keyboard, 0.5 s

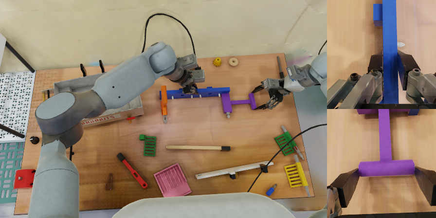R 375 941 424, -54 84 -4, -6 0 100, 72. L 139 924 458, 50 87 3, 6 0 -100, 16. Camera 965, 0 92 38, 100 0 0

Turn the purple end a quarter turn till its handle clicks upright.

R> a6 r27 s1 l13 x41 L> x16
